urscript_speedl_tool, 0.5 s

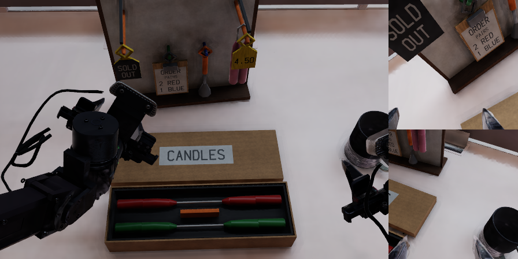R 252 525 312, -30 42 86, 92 -11 38, 57. L -141 568 437, 5 37 93, 83 49 -25, 68. Camera 721, -1 82 58, 100 1 0

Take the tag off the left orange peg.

speedl(in_tool([0.014, 0.006, -0.029, -0.10, 0.20, 0.19]), a=5) # right
rq_move(93) # right
speedl(in_tool([0.058, 0.007, 0.002, 0.38, 0.46, -0.87]), a=5) # left
rq_move(60) # left
